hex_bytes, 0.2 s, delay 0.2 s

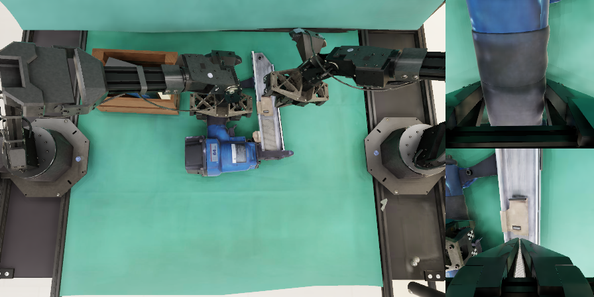R 145 698 260, -35 93 -5, 94 35 -4, 0. L -12 757 237, -10 99 -8, 99 11 0, 49. Camera 781, 1 98 20, 100 -1 0

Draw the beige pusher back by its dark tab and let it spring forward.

800800800800800800FFF80C801802800800800E58
